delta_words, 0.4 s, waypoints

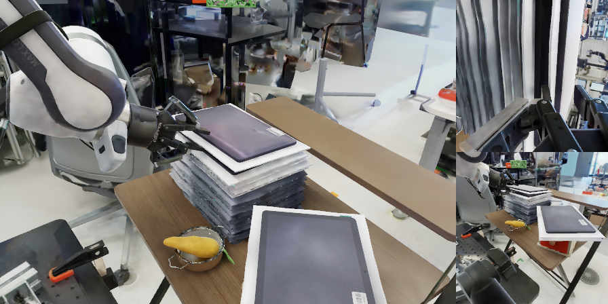R -57 374 676, 79 44 43, 35 -90 26, 32. Camera 572, 0 51 86, 100 0 0

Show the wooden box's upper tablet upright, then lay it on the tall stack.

R left 14 down 7 near 6 tipnear 2 tipleft 2 close 1
